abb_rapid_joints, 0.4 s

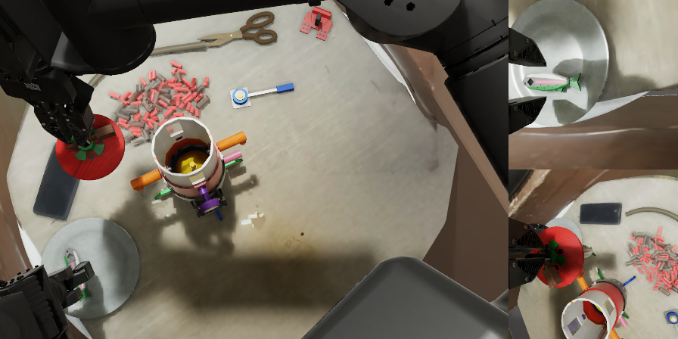R joints -110 -6 110 -65 142 -8 -77, 479 81 335, -17 18 -97, -71 -70 -1, 12. L joints -60 61 -85 -103 -72 -43 -40, 397 262 46, 25 -6 -97, 25 97 1, 39. Camera 182 20 1005, 17 -13 -98, -61 -79 0
T_ROB_R: MoveAbsJ [-109.9,-5.7,109.6,-65.3,141.7,-8.5,-76.5], vmax, fine, tool0;
T_ROB_R: g_MoveTo 12.0;
T_ROB_L: MoveAbsJ [-60.3,61.3,-85.3,-102.9,-72.0,-43.4,-40.0], vmax, fine, tool0;
T_ROB_L: g_MoveTo 39.4;

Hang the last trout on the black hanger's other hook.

T_ROB_R: g_MoveTo 0.0;
T_ROB_L: MoveAbsJ [-59.3,59.3,-85.9,-100.0,-74.0,-42.2,-38.4], vmax, fine, tool0;
T_ROB_L: g_MoveTo 40.6;
